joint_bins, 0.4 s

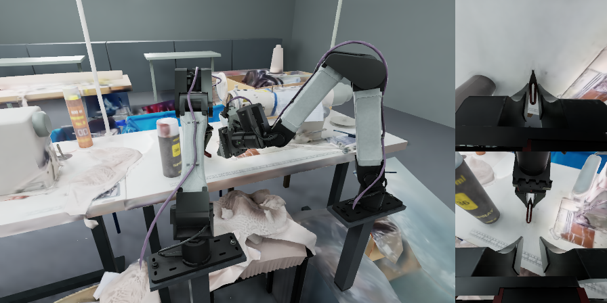R joints 50 104 45 37 27 10, 349 60 81, 87 35 -34, 38 -93 1, 35. L joints -17 140 125 -64 -9 -34, 471 111 42, 22 10 -97, 30 -95 -3, 17. Camera -394 322 480, 83 -31 -46, -35 -94 0

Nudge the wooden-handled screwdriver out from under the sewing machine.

128 128 128 128 128 128 105 124 126 124 125 129 120 0
